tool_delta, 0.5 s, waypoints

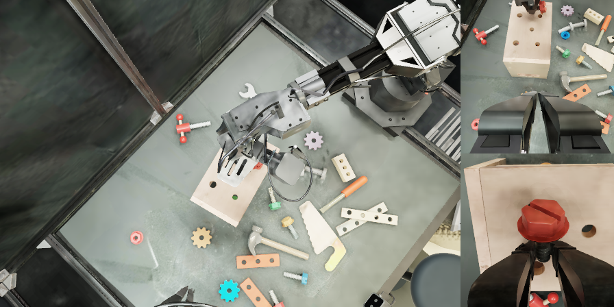R 36 645 108, 14 99 -6, -48 2 -88, 10. L -70 501 -137, 31 74 60, 89 -1 -45, 0. Camera 807, 0 98 18, 100 0 0

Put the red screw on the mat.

R503503476498499499490 L500500500500500500500
